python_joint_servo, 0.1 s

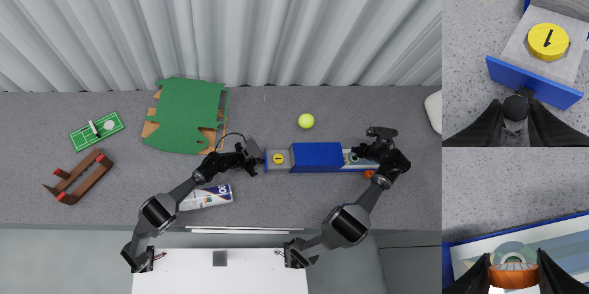R joints -43 101 -94 19 62 -35, 359 -570 122, 49 -13 -86, -21 -98 2, 36. L joints -47 120 -101 -29 32 37, 357 -159 64, 30 -67 -68, -91 -41 0, 20. Camera -1 -4 1056, 38 -1 -92, -3 -100 0
right.servo_j([-0.748, 1.770, -1.648, 0.334, 1.074, -0.617])
right.gripper.move(0.036)
left.servo_j([-0.819, 2.090, -1.765, -0.507, 0.564, 0.653])
left.gripper.move(0.020)

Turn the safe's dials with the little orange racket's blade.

right.servo_j([-0.758, 1.769, -1.720, 0.404, 1.140, -0.598])
right.gripper.move(0.000)
left.servo_j([-0.867, 2.177, -1.923, -0.400, 0.606, 0.509])
left.gripper.move(0.000)
